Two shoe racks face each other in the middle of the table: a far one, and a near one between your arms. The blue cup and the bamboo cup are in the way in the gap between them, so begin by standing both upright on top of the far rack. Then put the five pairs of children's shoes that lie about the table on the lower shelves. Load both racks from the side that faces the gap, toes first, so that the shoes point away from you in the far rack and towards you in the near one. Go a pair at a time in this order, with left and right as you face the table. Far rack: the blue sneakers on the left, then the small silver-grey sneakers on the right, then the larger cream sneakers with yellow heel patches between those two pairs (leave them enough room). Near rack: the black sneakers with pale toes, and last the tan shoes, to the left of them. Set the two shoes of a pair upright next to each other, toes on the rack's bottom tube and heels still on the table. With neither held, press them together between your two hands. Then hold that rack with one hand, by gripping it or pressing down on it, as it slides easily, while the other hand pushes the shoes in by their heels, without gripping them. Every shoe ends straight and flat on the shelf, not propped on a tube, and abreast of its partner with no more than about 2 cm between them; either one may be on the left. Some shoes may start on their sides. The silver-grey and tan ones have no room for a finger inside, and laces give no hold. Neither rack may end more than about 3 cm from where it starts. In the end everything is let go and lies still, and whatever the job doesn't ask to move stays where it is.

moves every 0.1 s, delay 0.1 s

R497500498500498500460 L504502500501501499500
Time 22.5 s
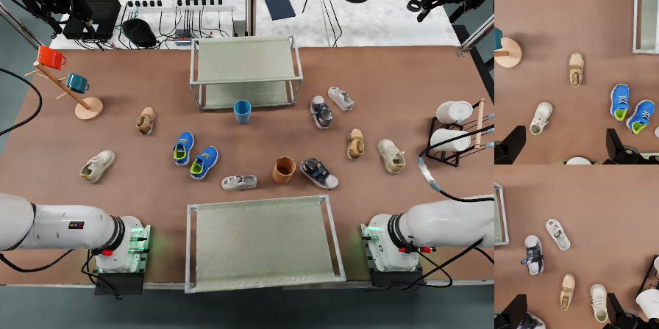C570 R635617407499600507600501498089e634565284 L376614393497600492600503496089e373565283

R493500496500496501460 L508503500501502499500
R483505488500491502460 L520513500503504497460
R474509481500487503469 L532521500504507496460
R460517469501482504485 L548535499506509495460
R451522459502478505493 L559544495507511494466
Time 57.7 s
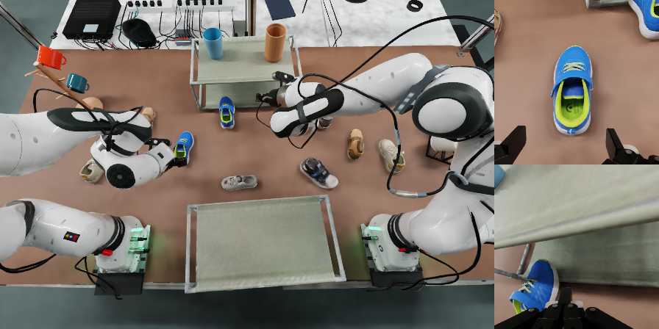C570 R506705408445567549583552521000e606596324 L420712338505586551599500490089e377563265

L503544525
L505546524
L506540519
L506532516
L505519511
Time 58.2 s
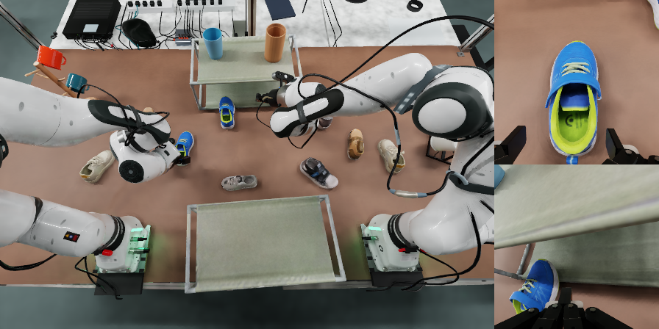C570 R506705408445567549583552521000e606596324 L419724345505587549600500490089e383566284

L503509508
L502502506
L500498505
L500498505503500500460
L500498504502500500460
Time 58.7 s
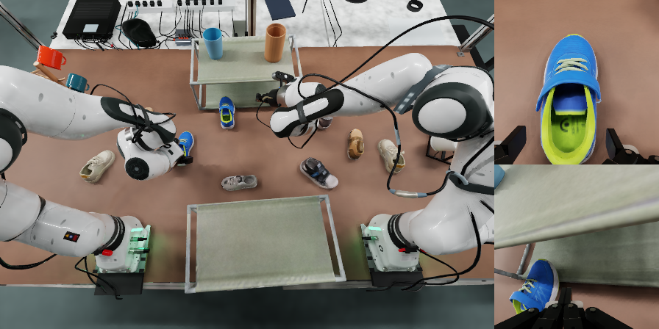C570 R506705408445567549583552521000e606596324 L420728346505588548600500490089e385568291

L500498503502500500460
L501498502502500500460
L501499501501500500460
L501499500501500500460
L501499499500501500460
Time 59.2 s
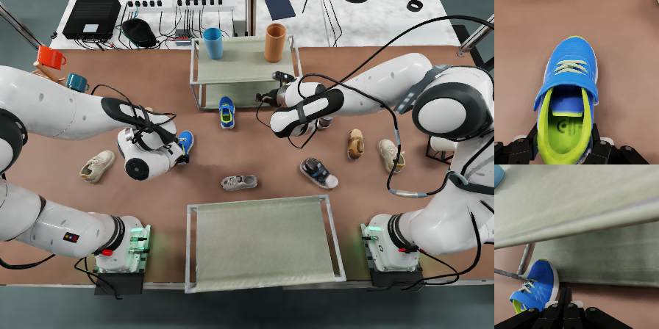C570 R506705408445567549583552521000e606596324 L420728347505587549600500491055e385568291

L500499500500500500460
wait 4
L500495500
L500491500
L500480500
L500469500
L500459500
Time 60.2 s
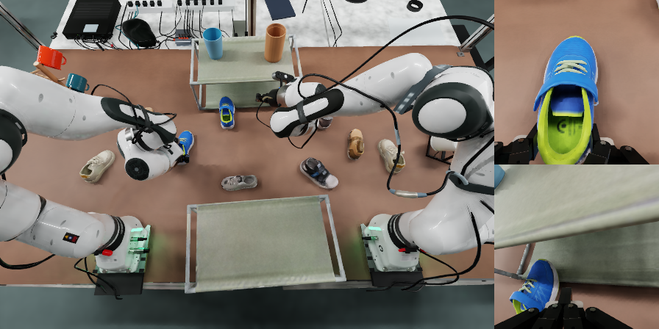C570 R506705408445567549583552521000e606596324 L421727347505587549600500491055e384568290

L498452499
L495458497
L493465495
L492477494
L492487494
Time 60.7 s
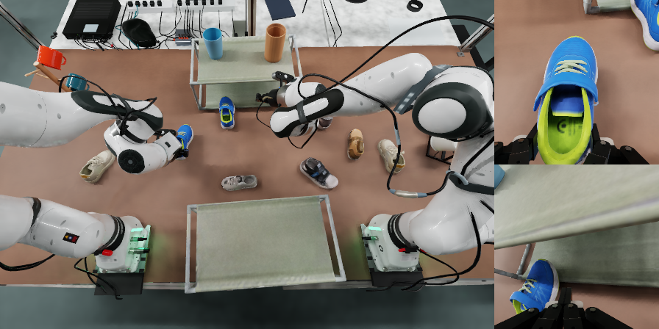C570 R506705408445567549583552521000e606596324 L422715349506587550600499491055e380564279

L492493495
L493496496
L494496497
L494496498
L494495498
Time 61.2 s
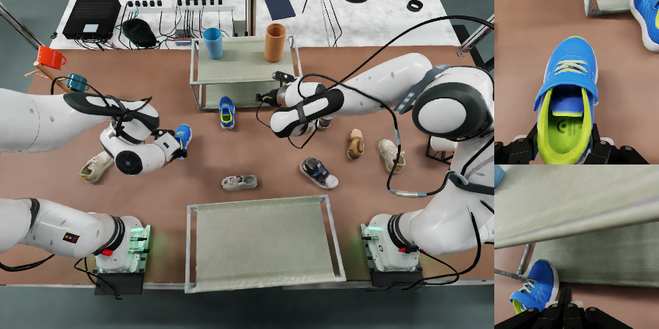C570 R506705408445567549583552521000e606596324 L422714348505587550600499491055e379563275

L495495499
L497496499
L500497499
hold
L502500500
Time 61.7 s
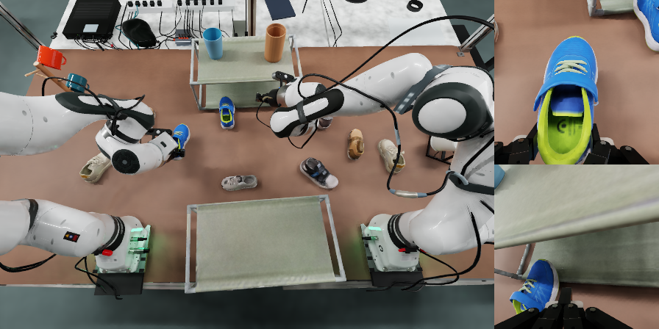C570 R506705408445567549583552521000e606596324 L420713347505587549600500491055e378563273

L502501500
L502502500
L502502500
L502502501
L501502501
L501502501
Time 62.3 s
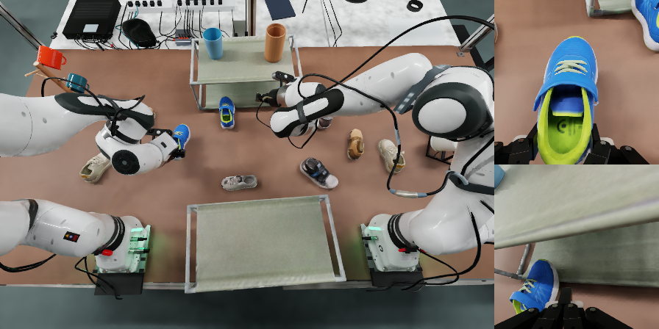C570 R506705408445567549583552521000e606596324 L420712347505587550600500490055e378563272

L501502501
L505501503
L508500504498500500490
L520501511496500500490
L529502518495501500490
L542506533495499500490
L552512543496498500490
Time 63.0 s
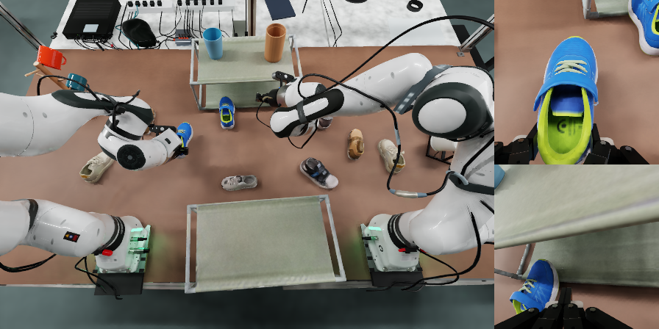C570 R506705408445567549583552521000e606596324 L425710350504588548600500492055e379563274

L557518557499496501490
L559524566502495501490
L555529573506494501490
L550532576508492500490
L539536570510492499490
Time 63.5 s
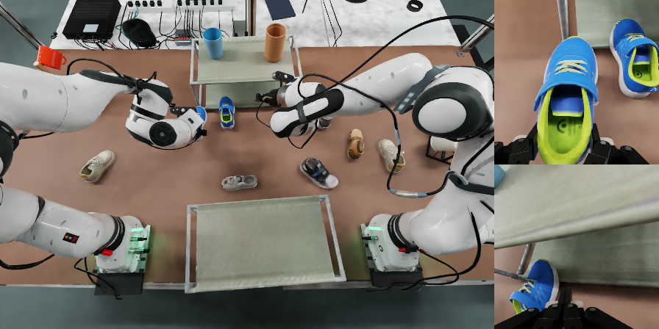C570 R506705408445567549583552521000e606596324 L441710371500585552600501499055e386568289

L531537564511494499490
L521537548509496499490
L514536535507497499490
L509533524505499499490
L506529517504500500490
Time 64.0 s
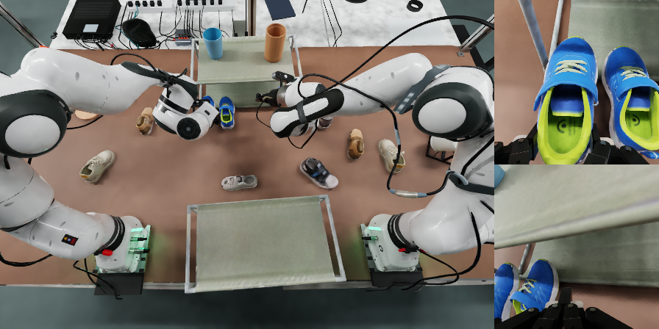C570 R506705408445567549583552521000e606596324 L449720389496580560600500506055e393578306

L505525513503500500490
L505521511503500500490
L505517509503501500490
L505514508503501500490
L505512507503501500490
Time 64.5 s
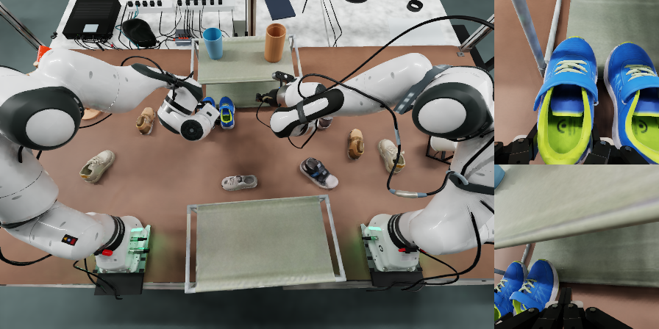C570 R506705408445567549583552521000e606596324 L449725391496580560600499507055e395582311

L505511506
L504510506
L504511506
L504510505
L503509503
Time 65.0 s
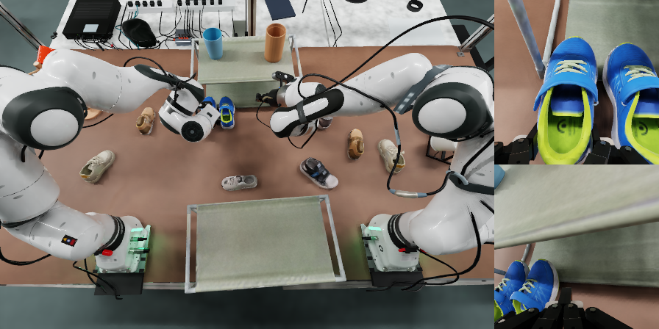C570 R506705408445567549583552521000e606596324 L449726392497579562600499506055e396583311

L502505502
hold
hold
hold
hold
